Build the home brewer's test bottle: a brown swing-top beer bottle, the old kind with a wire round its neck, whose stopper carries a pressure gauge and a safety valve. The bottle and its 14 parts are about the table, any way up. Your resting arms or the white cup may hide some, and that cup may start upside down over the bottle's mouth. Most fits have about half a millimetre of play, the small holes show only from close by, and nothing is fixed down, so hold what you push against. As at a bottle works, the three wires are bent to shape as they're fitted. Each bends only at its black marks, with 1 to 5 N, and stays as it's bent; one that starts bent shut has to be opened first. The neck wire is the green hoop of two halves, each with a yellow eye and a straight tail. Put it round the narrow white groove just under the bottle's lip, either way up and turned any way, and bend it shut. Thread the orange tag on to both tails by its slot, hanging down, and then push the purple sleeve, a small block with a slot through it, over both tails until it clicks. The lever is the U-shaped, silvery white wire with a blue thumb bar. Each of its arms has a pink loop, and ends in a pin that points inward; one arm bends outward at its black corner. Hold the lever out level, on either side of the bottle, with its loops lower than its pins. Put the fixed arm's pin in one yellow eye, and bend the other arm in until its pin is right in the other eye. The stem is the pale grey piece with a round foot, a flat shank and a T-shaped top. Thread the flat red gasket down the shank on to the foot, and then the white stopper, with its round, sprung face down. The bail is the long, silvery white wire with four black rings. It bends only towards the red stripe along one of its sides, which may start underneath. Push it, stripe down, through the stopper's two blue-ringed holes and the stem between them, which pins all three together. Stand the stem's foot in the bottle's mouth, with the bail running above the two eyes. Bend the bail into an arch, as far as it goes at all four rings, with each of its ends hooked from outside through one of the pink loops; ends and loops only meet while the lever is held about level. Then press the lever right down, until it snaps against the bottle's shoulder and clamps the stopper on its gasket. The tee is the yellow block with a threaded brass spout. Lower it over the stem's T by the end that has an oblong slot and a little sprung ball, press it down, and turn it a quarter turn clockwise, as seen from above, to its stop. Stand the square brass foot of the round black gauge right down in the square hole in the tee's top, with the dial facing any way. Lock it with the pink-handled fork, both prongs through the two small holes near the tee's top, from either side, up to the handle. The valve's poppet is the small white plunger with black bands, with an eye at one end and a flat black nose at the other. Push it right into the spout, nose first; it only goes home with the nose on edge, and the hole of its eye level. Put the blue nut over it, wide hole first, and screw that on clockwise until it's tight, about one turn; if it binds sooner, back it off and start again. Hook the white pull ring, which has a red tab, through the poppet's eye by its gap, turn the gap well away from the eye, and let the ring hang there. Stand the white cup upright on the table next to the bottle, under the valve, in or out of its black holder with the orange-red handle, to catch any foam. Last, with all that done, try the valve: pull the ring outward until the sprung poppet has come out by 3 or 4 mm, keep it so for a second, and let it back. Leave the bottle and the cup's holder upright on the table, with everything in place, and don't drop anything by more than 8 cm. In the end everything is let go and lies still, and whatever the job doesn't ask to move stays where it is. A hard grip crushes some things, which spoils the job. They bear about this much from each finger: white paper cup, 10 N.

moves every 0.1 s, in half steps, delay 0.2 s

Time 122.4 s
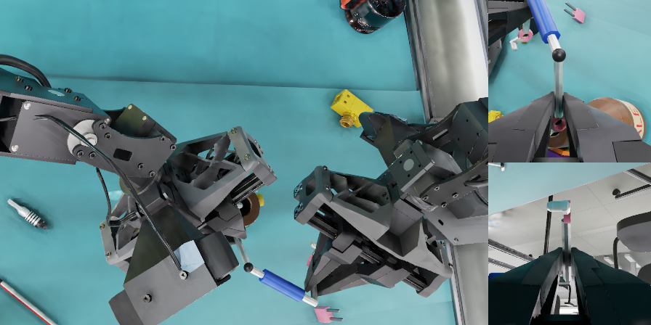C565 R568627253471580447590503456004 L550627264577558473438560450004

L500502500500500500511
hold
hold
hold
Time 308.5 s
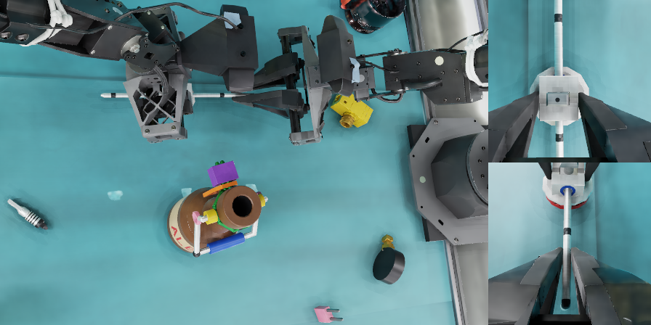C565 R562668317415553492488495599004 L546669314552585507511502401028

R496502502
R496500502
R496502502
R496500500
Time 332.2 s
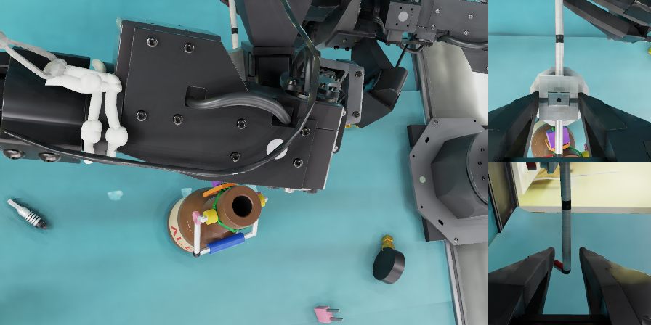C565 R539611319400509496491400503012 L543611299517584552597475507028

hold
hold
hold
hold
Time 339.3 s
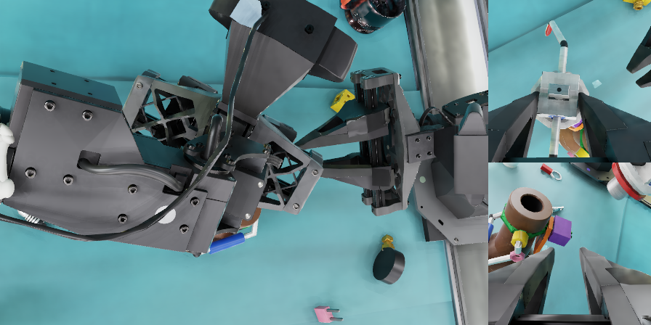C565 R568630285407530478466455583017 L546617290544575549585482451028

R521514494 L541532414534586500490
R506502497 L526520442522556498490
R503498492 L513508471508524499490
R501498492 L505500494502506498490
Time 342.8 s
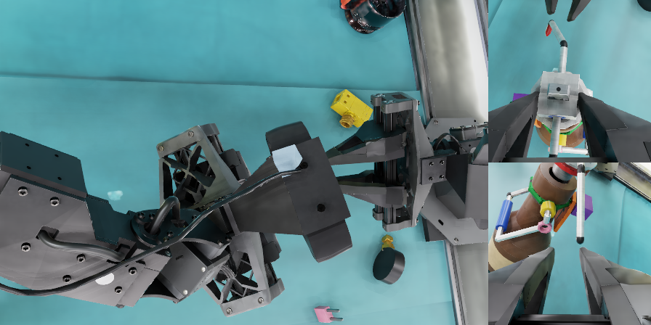C565 R575635284406528482471453583017 L555625274569565532542501409028

L500502500
hold
L500502500
L500506500
L500506500
L500504496
L500504496
L500504498
L500502498500500498490
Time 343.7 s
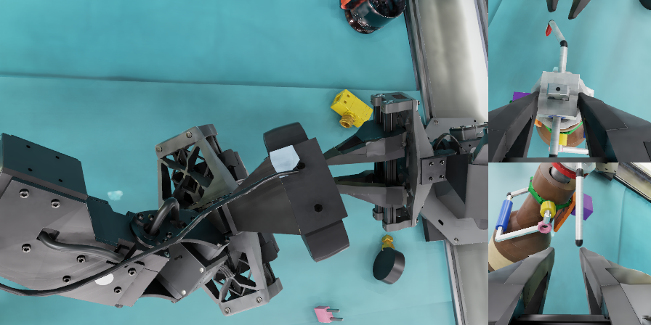C565 R575635284406528482471453583017 L554626274568565532542501409028

L500504498
L500506496
L500506498
L500506496
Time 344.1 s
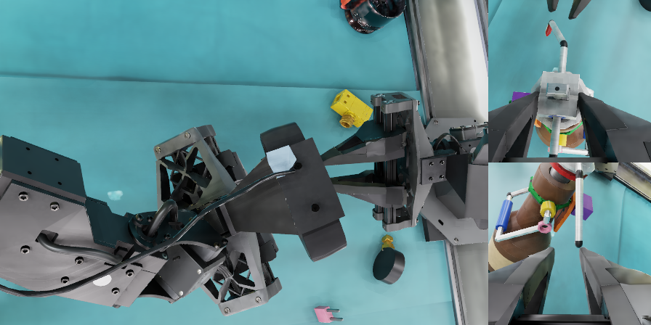C565 R575635284406528482471453583017 L555626274569565533543500410028

L500506498
L500504496
hold
hold
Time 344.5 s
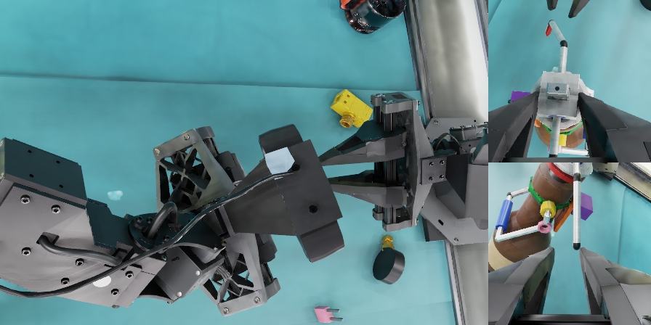C565 R575635284406528482471453583017 L555627274569565533543500410028

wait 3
L498504500
L498508498
L500510498
L500512498
L500510498500502498490
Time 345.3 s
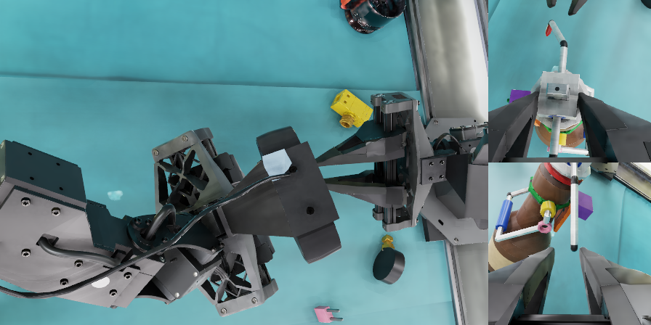C565 R575635284406528482471453583017 L554628274569565533543500410028

L500510498
L500504498
hold
L498504498
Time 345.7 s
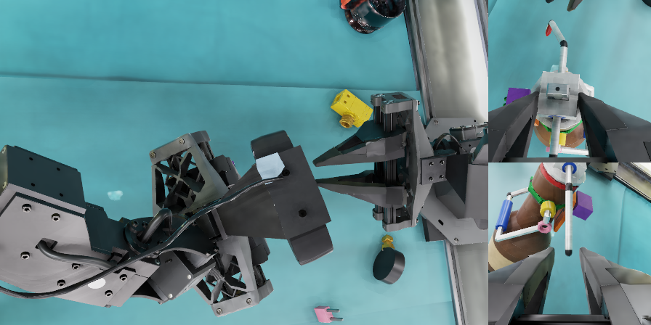C565 R575635284406528482471453583017 L555630274570564532542500409028

hold
hold
L498504498
hold
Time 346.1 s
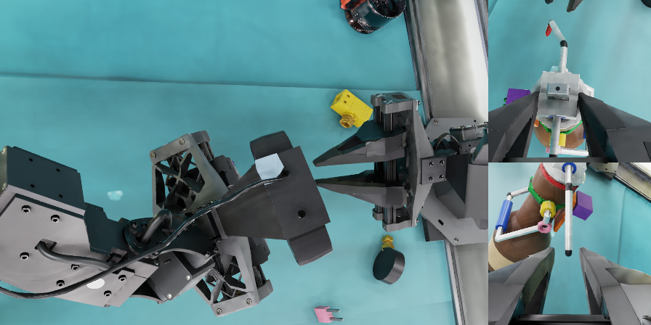C565 R575635284406528482471453583017 L555630274570564532542500409028

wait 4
R494502499
R486504498
R482502498498500498500
R476496495
R476494495
R476494497
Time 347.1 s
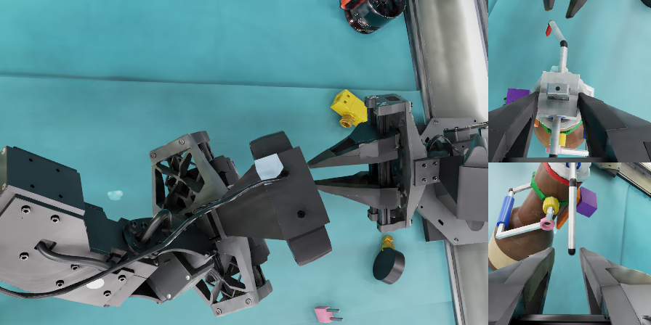C565 R574637284406530482469453583017 L555630274570564532542500409028

R478492498
R478492498
R478494498
R480494496
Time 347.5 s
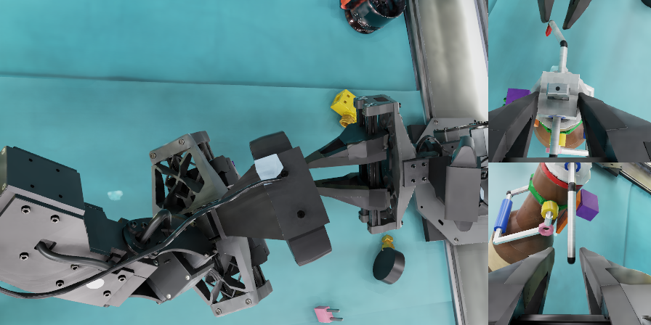C565 R571638283406530482469454583017 L555630274570564532542500409028

R486492497
R490490497
R492488499
R492490499
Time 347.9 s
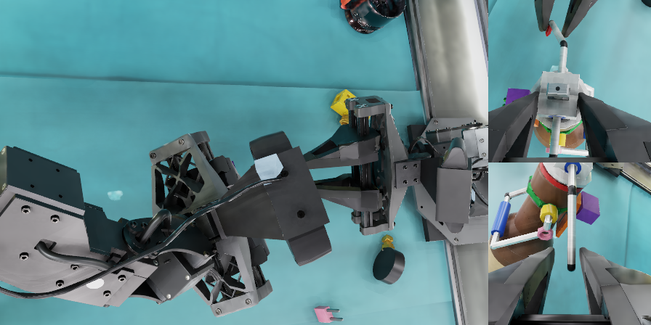C565 R569638283406530482469454583017 L555630274570564532542500409028

R492488499
R494490499
R496492500
R496494500
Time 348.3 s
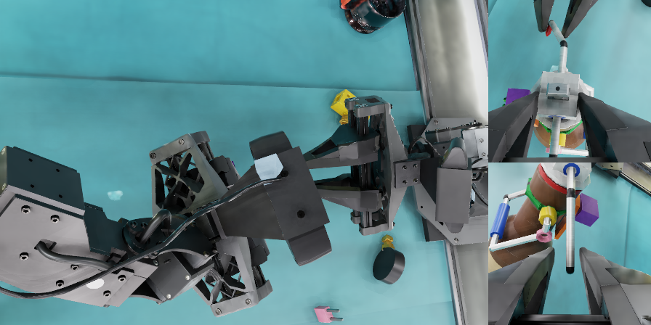C565 R568638283406530482469454583017 L555630274570564532542500409028

R498496500
hold
hold
hold
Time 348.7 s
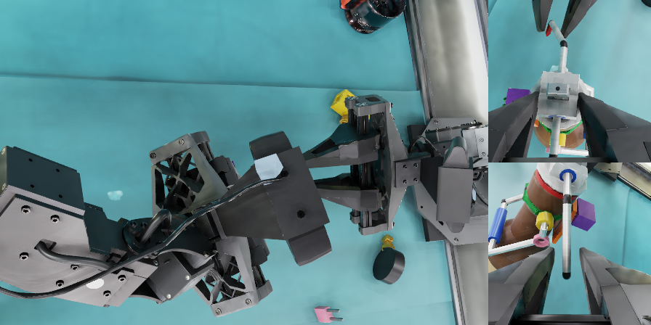C565 R568637283406529482470453583017 L555630274570564532542500409028

R500500500500500500483
R500500500500500500483
R500500500500500500494
hold
hold
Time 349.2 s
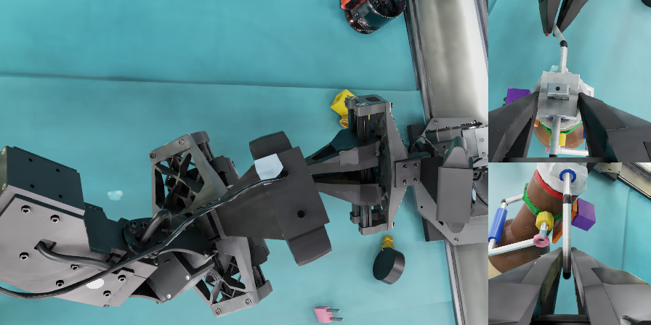C565 R568637283406529482470453583003 L555630274570564532542500409028

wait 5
R500500500498500500497
R500500500496500500497
R498502498484498500497
R498504498474496501497
R498504496469494505497
R500506496469494505497
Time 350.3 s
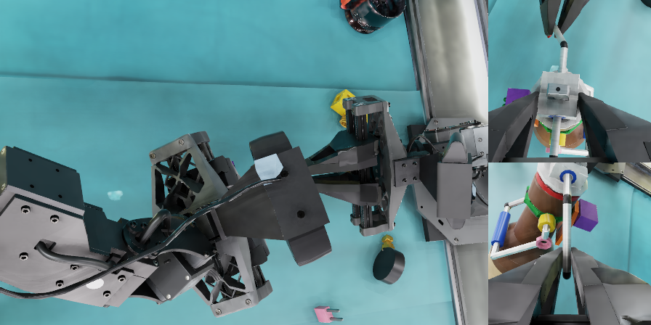C565 R568637282406528480469459586003 L555630274570564532542500409028

R502508496469496505497
R502508496467496505497
R502506496467496505497
R502506496467498505497
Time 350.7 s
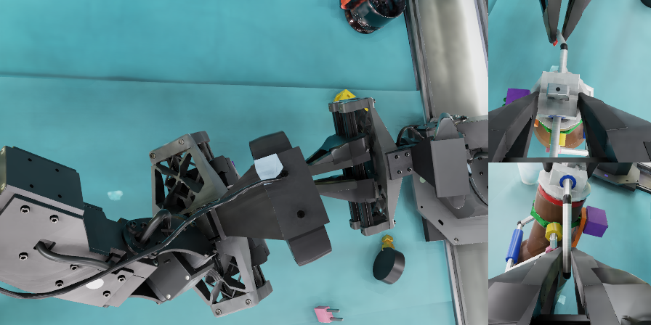C565 R567638281406521472467475591003 L555630274570564532542500409028

R505504494472498503497
R507506495476498501497
R506506497480500502497
R504504496480500502497
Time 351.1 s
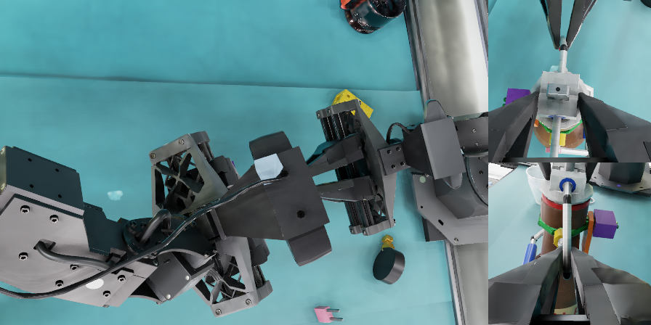C565 R566638279407513467466491594003 L555630274570564532542500409028

R507506495474500501497
R507506495470502503497
R505502492467502507497
R505504492467502507497
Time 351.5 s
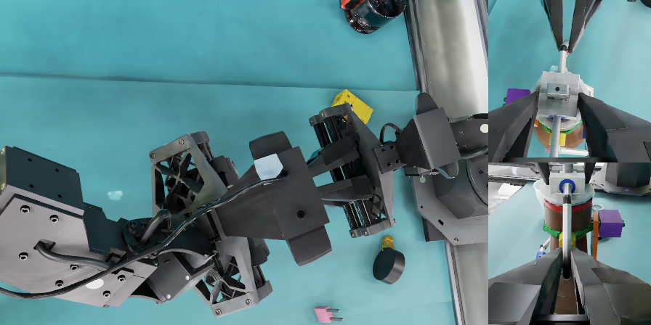C565 R566639278407506465465504594003 L555630274570564532542500409028

R503504494470504513497
R500504496476506518497
R502502498486504515497
R504502500495502506497
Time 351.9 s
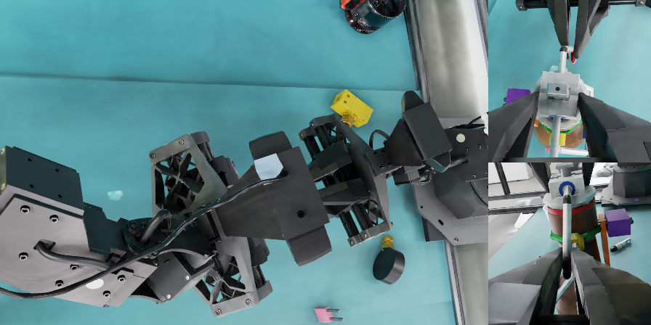C565 R566639277406494466466519592003 L555630274570564532542500409028

R506502501
R504500502
R504502502
R506502503
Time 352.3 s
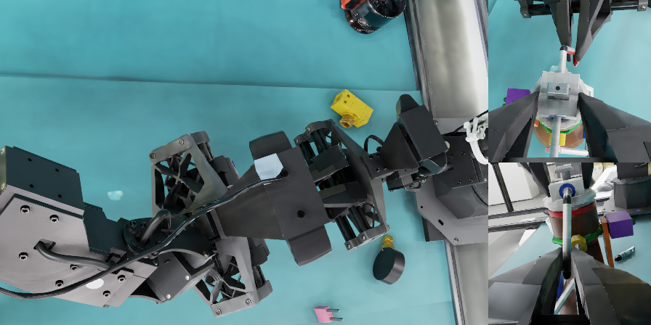C565 R566639276406488468466522591003 L554630274570564532542500409028

R504502502
R504502502
R504500500
R504500500
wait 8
R500500500500500500514
R500500500500500502514
R500498500500500502510
hold
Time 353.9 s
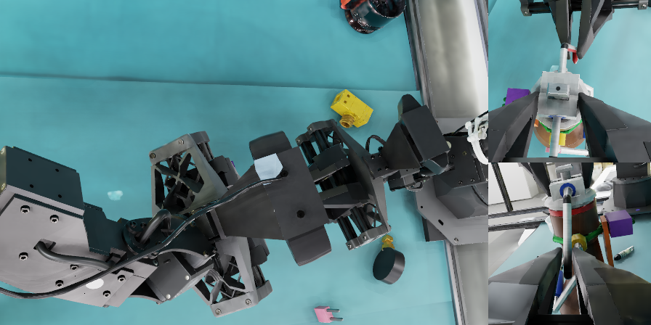C565 R566639276406488468466522591010 L554630274570564532542500409028

hold
hold
hold
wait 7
R525504507
